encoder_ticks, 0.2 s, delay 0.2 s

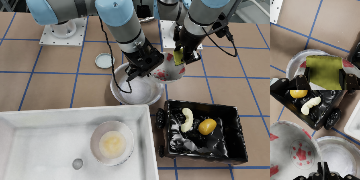R joints 114 -72 79 -103 -69 -7, 498 99 282, -9 36 -93, 51 -79 -35, 6. L joints -94 -91 -91 -100 93 -114, 437 220 311, -20 2 -98, 92 36 -18, 47. Camera 870 18 798, -50 6 -86, 1 100 6
3346,1232,2952,879,1262,1974,6,978,1018,1009,916,3105,755,47

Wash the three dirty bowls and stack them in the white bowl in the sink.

3418,1179,3009,721,1102,1895,0,1070,958,1100,746,2991,784,7
